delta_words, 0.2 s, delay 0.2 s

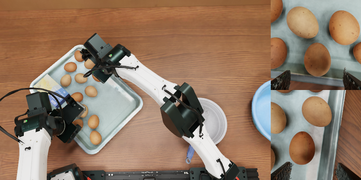R -137 821 376, -31 91 27, 60 -3 80, 50. L -238 822 159, 17 96 22, 79 1 -62, 63. Camera 898, -1 94 34, 100 1 0

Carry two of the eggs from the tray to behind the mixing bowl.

R left 13 down 1 near 6 tipnear 1 ccw 2 tipleft 2 open 1 L right 3 away 3 tipaway 1 tipright 2 open 1
